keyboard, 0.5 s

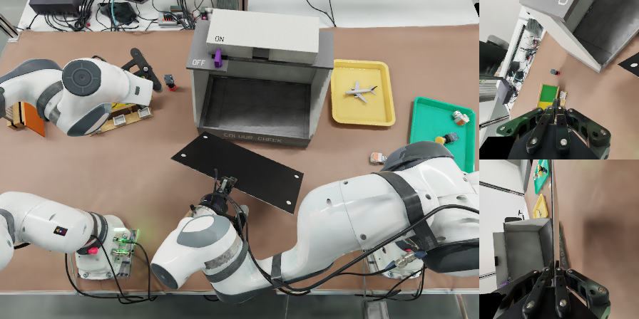R -34 772 213, 33 62 71, -25 79 -56, 5. L -326 717 499, -6 85 53, 50 48 -72, 0. Camera 1042, -1 94 35, 100 1 0

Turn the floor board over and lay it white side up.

R> a18 r21 w4 k15 e10 j10 x4
